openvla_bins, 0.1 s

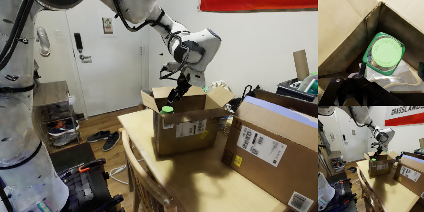R 69 -19 784, -36 67 65, 60 -36 71, 75. Camera 602, 3 -88 -48

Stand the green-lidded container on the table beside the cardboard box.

124 135 134 128 128 128 227
